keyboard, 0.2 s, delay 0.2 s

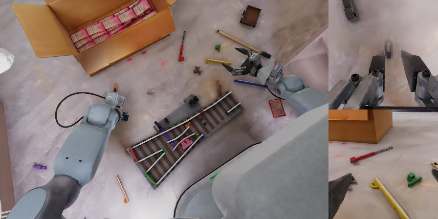R 294 987 506, -74 27 62, 64 1 76, 101. L -181 1018 237, 6 97 25, 97 0 -23, 21. Camera 1089, 0 97 25, 100 0 0

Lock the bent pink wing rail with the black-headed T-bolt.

L> a1 f6 q1 j1
